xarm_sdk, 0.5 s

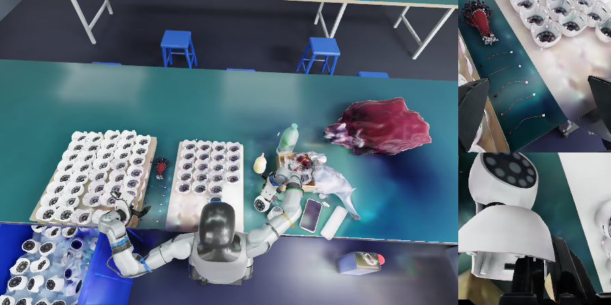R 296 -197 110, 1 32 -95, 42 86 30, 5. L 164 342 209, 71 -40 -59, -45 -89 6, 82. Camera -192 -15 1181, 54 0 -84, 3 -100 3
right.set_servo_cartesian([296.3, -197.3, 109.8, 162.4, -7.2, 156.2])
right.set_gripper_position(54)
left.set_servo_cartesian([164.1, 342.4, 209.5, 174.2, -54.0, -22.3])
left.set_gripper_position(850)

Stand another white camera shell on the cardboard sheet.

right.set_servo_cartesian([295.4, -196.5, 129.3, 162.2, -7.7, 156.2])
right.set_gripper_position(0)
left.set_servo_cartesian([164.1, 342.3, 209.5, 174.2, -54.0, -22.4])
